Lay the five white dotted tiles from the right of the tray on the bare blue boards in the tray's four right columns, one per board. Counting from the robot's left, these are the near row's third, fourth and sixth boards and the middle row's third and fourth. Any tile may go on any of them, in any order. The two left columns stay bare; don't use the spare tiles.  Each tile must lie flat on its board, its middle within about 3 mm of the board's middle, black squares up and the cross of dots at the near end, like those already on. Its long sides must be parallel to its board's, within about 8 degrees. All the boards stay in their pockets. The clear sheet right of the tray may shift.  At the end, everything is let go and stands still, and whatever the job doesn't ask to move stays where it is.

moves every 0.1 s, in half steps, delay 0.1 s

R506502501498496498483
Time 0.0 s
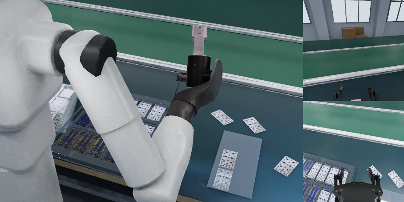C537 R534664496508561579599501489071e503642373 L412664571546529584588500452071e347654445

R513504502494492499483
R531514504485482497489
R544522507480472494500
R559528509478470492500
R558532507476470493500
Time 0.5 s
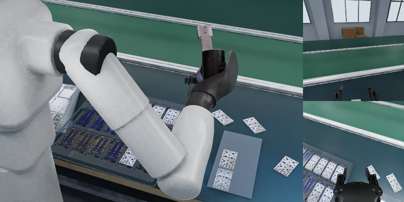C537 R540669498495570571600499508054e516634377 L412664571546529584588500452071e347654445

R560538506476470493500
R561540508476470493500
R561544508476472493500
R557544511480472492500
R553554512480474494500
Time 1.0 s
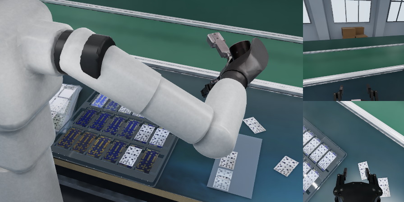C537 R553682498482584551593497536054e530621393 L412664571546529584588500452071e347654445

R547566513481474496500
R533570514487480496500
R523570512491488498500
R511556506494494499500
R503538505
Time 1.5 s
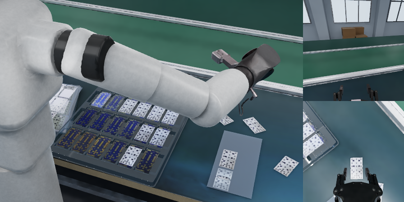C537 R561699499478590538586500551054e529620411 L412664571546529584588500452071e347654445

R501516504
R500506502e505492503
Re506490501
R505500497
R504498497
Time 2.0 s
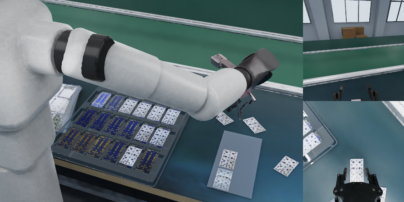C537 R561701500478590538586500551054e528620415 L412664571546529584588500452071e347654445

hold
hold
hold
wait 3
R500508502
R500514502
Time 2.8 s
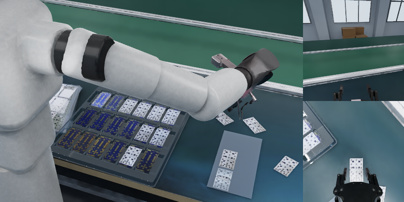C537 R561702500478590538586500551054e528619415 L412664571546529584588500452071e347654445

R499516504
R499516504500498500500
R501514504
R499510504
R499506504
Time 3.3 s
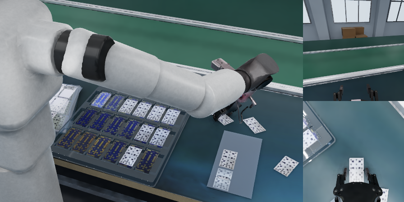C537 R562705500478590537586500551054e527620418 L412664571546529584588500452071e347654445

R499506504
R499504504
hold
hold
hold
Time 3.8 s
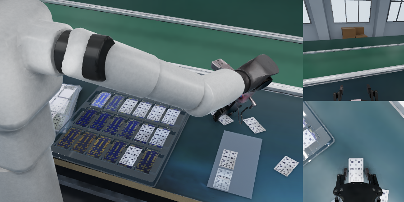C537 R562706500478590538586500551054e527620419 L412664571546529584588500452071e347654445

hold
R498502498500498500484
R498502498500498500484
R500502498500500500489
hold
hold
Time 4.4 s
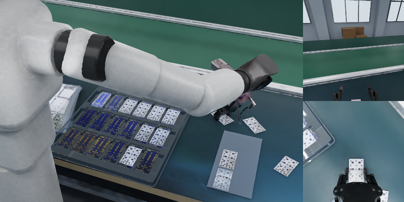C537 R561706500477590538586500552043e527620416 L412664571546529584588500452071e347654445

hold
R500502498500500500506
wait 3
R493486497500502500500
R487472496
R449462492500514500500
R416460486500524500500
R385472476500524500500
R383482475500526500500
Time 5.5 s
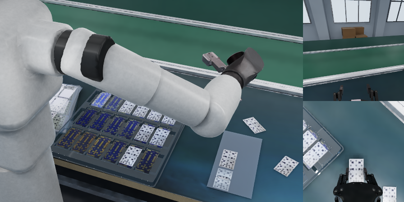C537 R547698499485590541593500536043e527624401 L412664571546529584588500452071e347654445

R379488475500526502500
R377490478502526502500
R374494480502528502500
R372496481503528504500
R371496485503528505500
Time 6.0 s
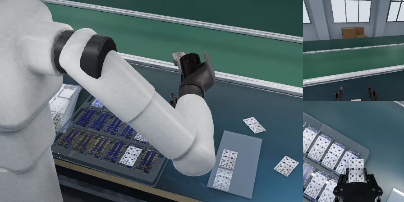C537 R519697493498590543600498509043e517636387 L412664571546529584588500452071e347654445

R374496484503530504500e470520484
R375498476498534498500e453532491
R349502469496538501500e399562494
R330502467496542503500e352578495
R320502465497544505500e327576494
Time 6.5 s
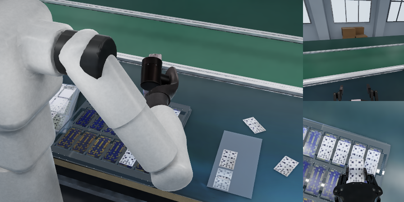C537 R497697491508589544599498487043e502645385 L412664571546529584588500452071e347654445

R328502467499542506500e336558494
R345504472499534506500e358538494
R399508484500516508500
R456512495501510504500
R487510496
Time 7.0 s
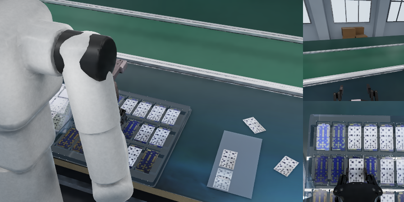C537 R469699486516590541593500463043e477654384 L412664571546529584588500452071e347654445

R494504499
hold
hold
R502502502500498500500
R503506504
R503510504
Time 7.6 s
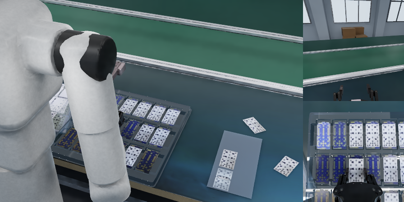C537 R468700486515590541593500464042e476654384 L412664571546529584588500452071e347654445

R503510504
R503506504
R505504503
R505502503
hold
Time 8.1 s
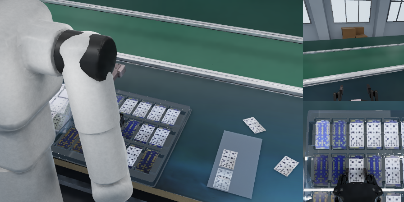C537 R468702486515590540593500464042e477654384 L412664571546529584588500452071e347654445

hold
hold
hold
hold
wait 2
R500500500500500500514
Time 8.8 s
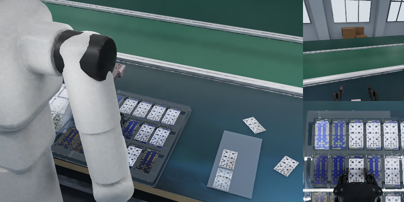C537 R468702487515590541593500464042e477654384 L412664571546529584588500452071e347654445

hold
hold
R500500500500500500491
R500500500500500500490
R500500500500500500493
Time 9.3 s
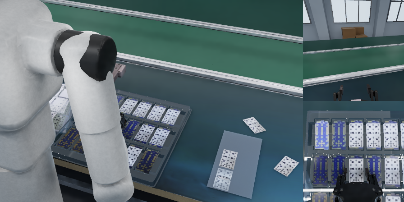C537 R468702487515590541593500464047e477654384 L412664571546529584588500452071e347654445

hold
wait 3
R500492500
R500484500
R509478496
R520476490
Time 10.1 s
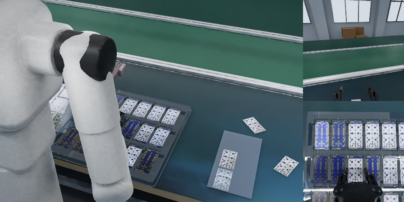C537 R469700487515590541593500464046e479654383 L412664571546529584588500452071e347654445

R565482471
R604486457496500501500
R630492445
R632492447496502499500
R635496442e613434445
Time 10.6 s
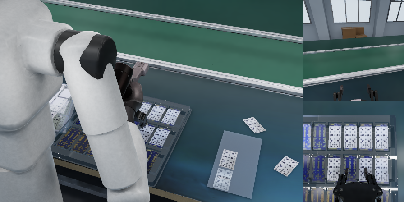C537 R493697477514591539594501465046e491647374 L412664571546529584588500452071e347654445

R634496445496502499500e624416445
R639498442493500497500
R635502440494500499500
R635504438494500499500e584390459
R636506438493500497500e579382468
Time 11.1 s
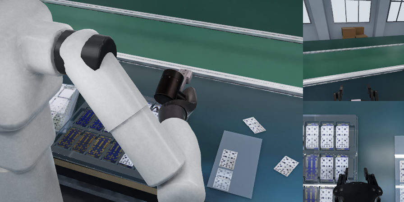C537 R525696465512592538594503465046e514628363 L412664571546529584588500452071e347654445

R636510438491500498500
R634514436491502498500
R619516443493502497500
R604520449494500499500e530442506
R566524464e522462510
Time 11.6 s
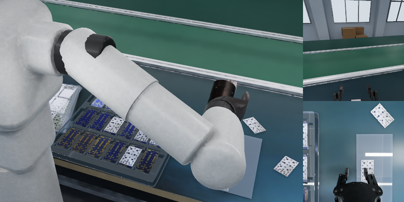C537 R555699453511593534594501465046e526608360 L412664571546529584588500452071e347654445

R540524476
R510516488
R505504497
hold
hold
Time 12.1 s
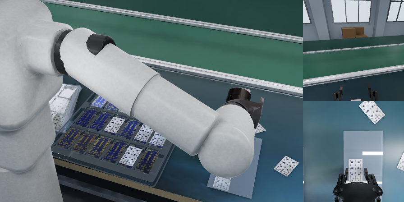C537 R560701450512594533594500465046e528605361 L412664571546529584588500452071e347654445

hold
R498506498500500500506
R495510497500500500506
R495512497
R497512496
R500512498
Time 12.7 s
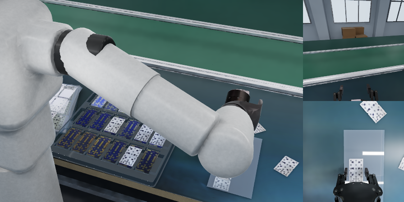C537 R559703449512594533594500465051e528605361 L412664571546529584588500452071e347654445

R500514500
R498512500
R498508500
R498504500
hold
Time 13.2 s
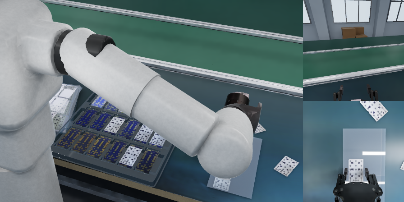C537 R559705449512594533594500465051e528606362 L412664571546529584588500452071e347654445

hold
hold
hold
R500502498498500500487
R500502500498500500487
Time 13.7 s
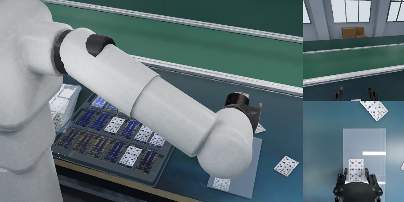C537 R559706449512594532594500465047e528606362 L412664571546529584588500452071e347654445

R500502500500500500492
hold
hold
hold
R500500498500500500506
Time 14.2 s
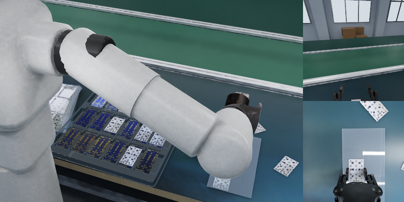C537 R559706450512594533594500465043e528606362 L412664571546529584588500452071e347654445

hold
hold
hold
hold
hold
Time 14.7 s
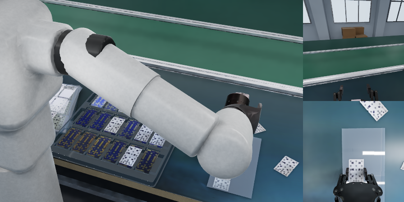C537 R559706449512594532594500465043e528606362 L412664571546529584588500452071e347654445

hold
hold
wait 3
R490486502
R482470504
R436462509
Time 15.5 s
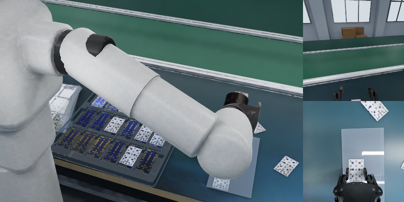C537 R557703450512594533594500465043e526607360 L412664571546529584588500452071e347654445

R394464511
R358476516
R355482521
R352486524
R352488526e478548511
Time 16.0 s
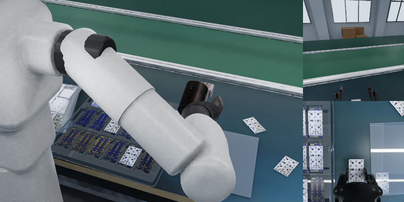C537 R527697452514594531593498464043e518616356 L412664571546529584588500452071e347654445

R352492526e478552521
R352494524500498502500
R350496526
R349496528
R349498528
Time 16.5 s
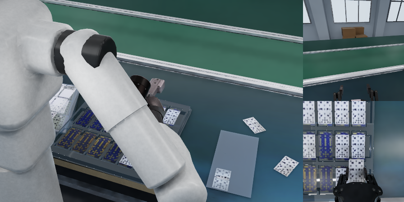C537 R491697456514594531593498464043e503633360 L412664571546529584588500452071e347654445

R348500526503500504500
R362504524
R367516508498504509500
R411520504497502507500
R451520502
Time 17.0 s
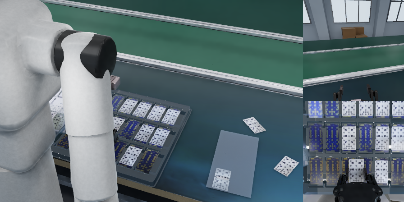C537 R460699461512594532593500464043e472648364 L412664571546529584588500452071e347654445

R484514501
R495504503
Re492500500
hold
hold
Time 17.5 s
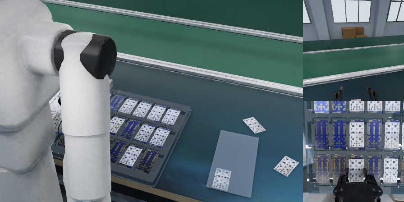C537 R458700461512594532593500464043e469649364 L412664571546529584588500452071e347654445

hold
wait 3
R502506498
R500512498
R500510498
R500506500
